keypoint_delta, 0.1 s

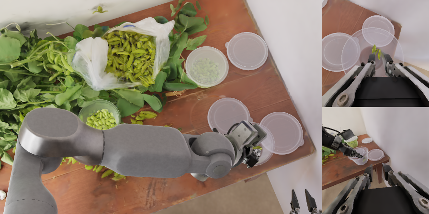R 343 1168 136, -2 49 87, 100 0 2, 30. L 257 1248 266, 50 83 24, 62 -15 -77, 19. Camera 1284, 0 96 29, 100 0 0

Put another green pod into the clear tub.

R500500500505500500496500500 L500464499502500495497502502
